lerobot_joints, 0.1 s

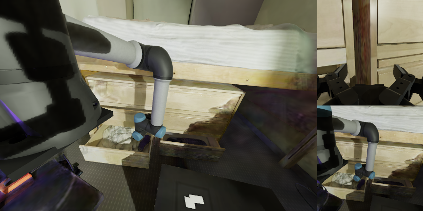R joints -188 11 84 -99 89 181, 650 50 -689, 99 -12 7, -12 -99 -2, 85. Camera -62 -218 -172, 82 31 -48, 39 -92 7
{"j1.pos": -188.0, "j2.pos": 11.2, "j3.pos": 83.6, "j4.pos": -98.5, "j5.pos": 89.0, "j6.pos": 181.3, "grip.pos": 100}

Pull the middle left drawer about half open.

{"j1.pos": -188.2, "j2.pos": 11.5, "j3.pos": 84.5, "j4.pos": -98.0, "j5.pos": 88.7, "j6.pos": 180.9, "grip.pos": 100}
